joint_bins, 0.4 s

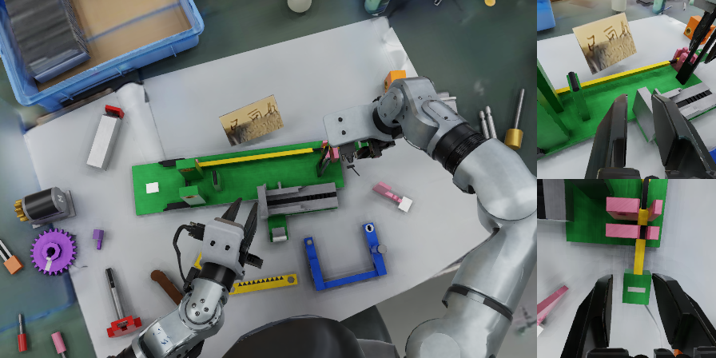R joints -83 -63 86 24 33 13 64, 301 -195 32, -4 28 -96, 99 -12 -8, 32. L joints -25 54 -49 -42 -55 18 33, 250 9 86, 74 -58 -35, -59 -80 8, 19. Camera 155 4 824, 17 -5 -98, -30 -95 0

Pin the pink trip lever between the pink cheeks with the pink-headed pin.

124 122 128 122 129 131 132 100 120 134 131 121 115 139 133 81
